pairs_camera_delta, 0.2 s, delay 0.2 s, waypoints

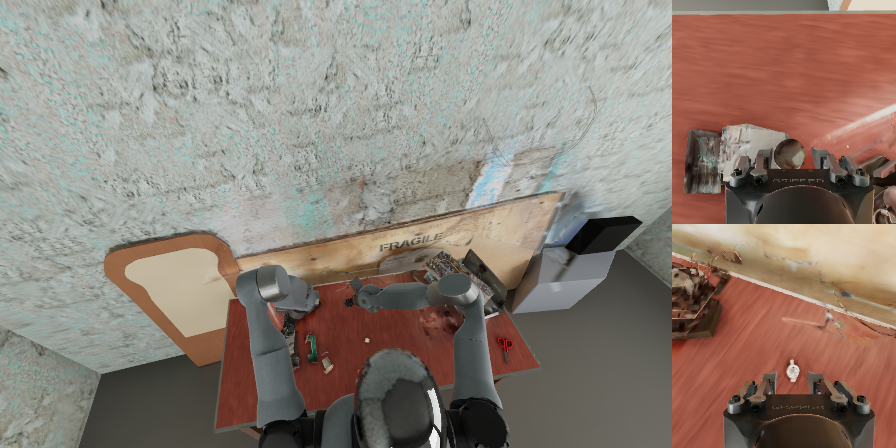R 61 375 1375, -24 30 92, 85 -39 35, 36. L -229 480 1247, -36 69 63, -15 -71 69, 48. Camera 1293, -3 -69 -72

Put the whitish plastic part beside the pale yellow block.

R: position x=-5 y=+7 z=+23 rotation rx=+0.2 ry=+0.2 rz=-0.2 grip=-36 | L: position x=+0 y=+1 z=-1 rotation rx=+0.2 ry=+0.3 rz=-0.2 grip=+1
